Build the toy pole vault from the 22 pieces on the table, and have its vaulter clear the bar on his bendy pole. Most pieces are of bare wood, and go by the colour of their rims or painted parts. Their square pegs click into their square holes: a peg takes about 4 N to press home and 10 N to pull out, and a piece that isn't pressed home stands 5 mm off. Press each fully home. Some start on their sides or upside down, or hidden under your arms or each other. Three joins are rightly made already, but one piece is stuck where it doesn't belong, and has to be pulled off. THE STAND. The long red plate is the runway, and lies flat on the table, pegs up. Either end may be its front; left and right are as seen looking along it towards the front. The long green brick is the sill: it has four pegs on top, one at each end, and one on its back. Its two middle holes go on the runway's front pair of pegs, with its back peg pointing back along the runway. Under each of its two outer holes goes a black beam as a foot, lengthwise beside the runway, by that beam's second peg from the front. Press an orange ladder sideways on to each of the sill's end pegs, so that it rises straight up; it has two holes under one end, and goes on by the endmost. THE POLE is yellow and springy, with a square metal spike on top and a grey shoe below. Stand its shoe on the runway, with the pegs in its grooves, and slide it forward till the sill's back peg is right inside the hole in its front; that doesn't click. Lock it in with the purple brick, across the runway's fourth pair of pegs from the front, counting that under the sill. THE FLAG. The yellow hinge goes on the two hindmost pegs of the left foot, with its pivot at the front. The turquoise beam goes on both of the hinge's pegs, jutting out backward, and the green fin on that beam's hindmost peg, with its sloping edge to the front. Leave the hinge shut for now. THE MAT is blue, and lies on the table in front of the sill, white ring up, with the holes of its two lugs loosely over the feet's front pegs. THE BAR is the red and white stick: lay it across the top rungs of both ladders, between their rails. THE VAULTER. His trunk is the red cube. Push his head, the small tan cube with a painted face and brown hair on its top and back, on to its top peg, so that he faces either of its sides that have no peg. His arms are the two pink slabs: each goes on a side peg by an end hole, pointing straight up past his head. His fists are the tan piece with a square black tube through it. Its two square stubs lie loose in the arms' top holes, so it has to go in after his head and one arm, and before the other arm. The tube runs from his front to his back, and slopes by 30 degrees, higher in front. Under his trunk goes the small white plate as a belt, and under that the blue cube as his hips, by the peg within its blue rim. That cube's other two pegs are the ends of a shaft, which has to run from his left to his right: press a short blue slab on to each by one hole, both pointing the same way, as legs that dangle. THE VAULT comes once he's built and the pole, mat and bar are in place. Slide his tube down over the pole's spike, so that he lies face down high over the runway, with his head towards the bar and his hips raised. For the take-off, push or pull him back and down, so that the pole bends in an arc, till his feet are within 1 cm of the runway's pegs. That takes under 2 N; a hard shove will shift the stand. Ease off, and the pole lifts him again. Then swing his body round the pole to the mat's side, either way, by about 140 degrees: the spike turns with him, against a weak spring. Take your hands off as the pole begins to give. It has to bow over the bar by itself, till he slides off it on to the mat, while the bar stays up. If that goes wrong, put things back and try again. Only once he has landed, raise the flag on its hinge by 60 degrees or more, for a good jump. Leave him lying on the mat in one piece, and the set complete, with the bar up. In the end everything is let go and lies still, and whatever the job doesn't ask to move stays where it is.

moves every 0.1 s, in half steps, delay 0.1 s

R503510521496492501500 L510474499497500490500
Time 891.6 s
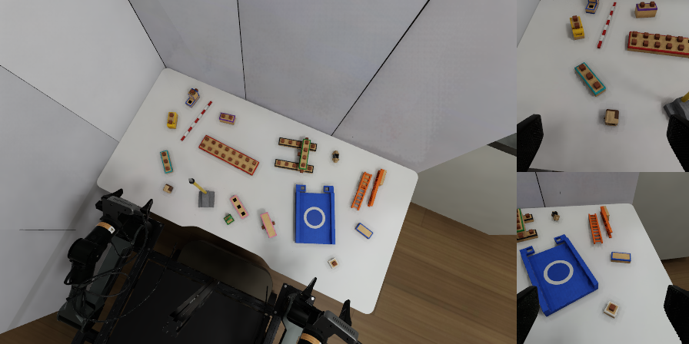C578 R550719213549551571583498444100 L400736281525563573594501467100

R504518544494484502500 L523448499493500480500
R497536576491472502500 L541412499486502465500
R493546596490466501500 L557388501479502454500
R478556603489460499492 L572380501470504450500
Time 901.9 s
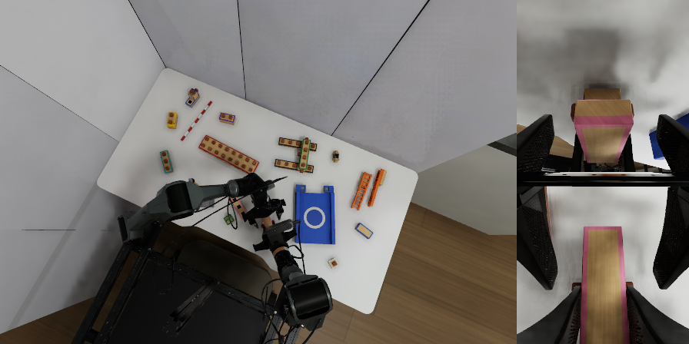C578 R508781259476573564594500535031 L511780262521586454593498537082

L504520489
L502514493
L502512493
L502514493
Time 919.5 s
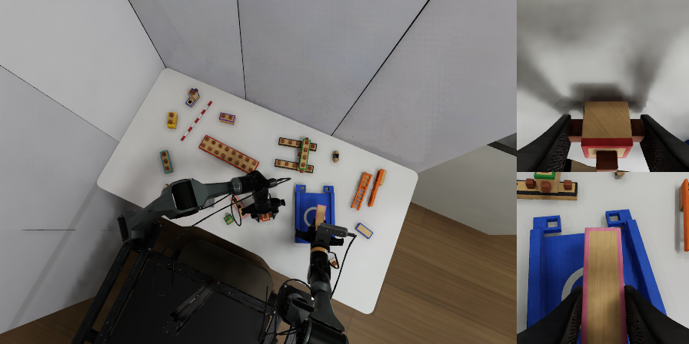C578 R553769264518568571597498478031 L508785266514588455597496522053

R495582491488504505490 L490510495
R497568484489502502490 L493506495
R495564478487500503490 L495506497
R492550475487500503490 L493506495
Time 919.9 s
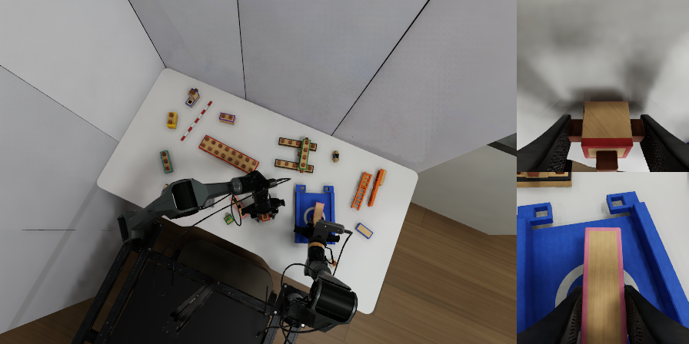C578 R553778267518568571597500475031 L508786266514588455598496522053

R493540474487500503490 L493506495
R494532471485500505490 L493506495
R492532470484500503490 L493506495
R492532470483500504490 L495506497
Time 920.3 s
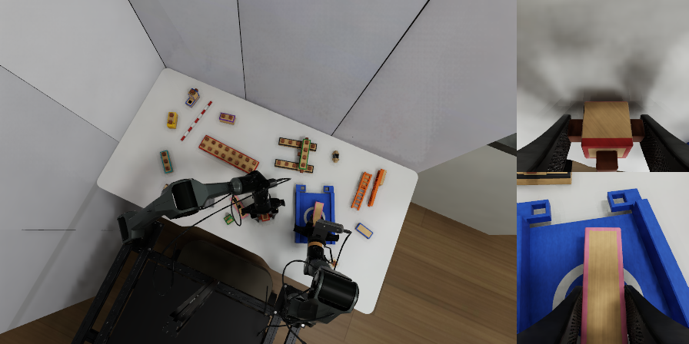C578 R553780268518567572597500475031 L508786266514588455598496522054

R492532470483500504490 L495506497
R492532470483500504490 L495506497
R491532468483500504490 L495506497
R491534468483500504490 L495506497
R492532470483500504490 L495506497
R492532470483500504490 L495506497
R492532470483500504490 L495506497
R492532470483500504490 L495506497
R492532470483500504490 L495504497
R492528472487500503490 L495504497
R495522478490500503490 L495504497
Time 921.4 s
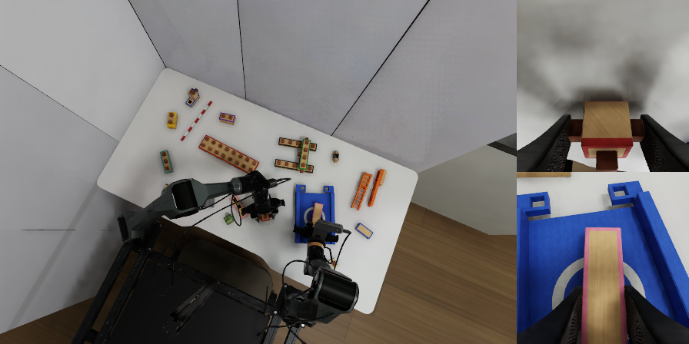C578 R553781267518570570597500476031 L508786266514588455598496522054

R495514485494500502490 L495504497
R498510491 L495504497
R498508491 L495504497
R498508491 L495504497
